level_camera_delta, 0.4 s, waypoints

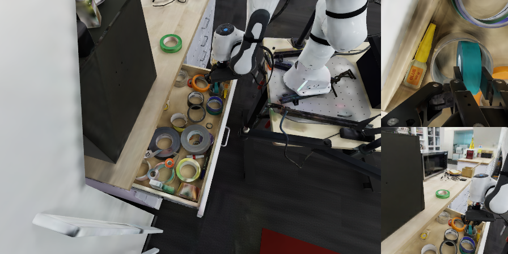R 134 882 697, 0 100 0, -99 0 -17, 21. Camera 798, 0 89 45, 100 0 0

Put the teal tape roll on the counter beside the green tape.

R498325508500500499480
